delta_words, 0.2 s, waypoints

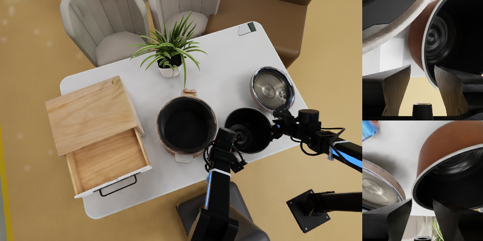R 401 880 244, -34 82 46, -83 -3 -55, 32. L 199 880 149, 37 88 31, 76 -48 45, 33. Camera 1064, 0 96 28, 100 0 0

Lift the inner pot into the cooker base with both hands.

R right 6 up 3 away 8 tipaway 1 cw 2 tipright 1 close 1 L left 1 down 2 away 3 ccw 1 open 1
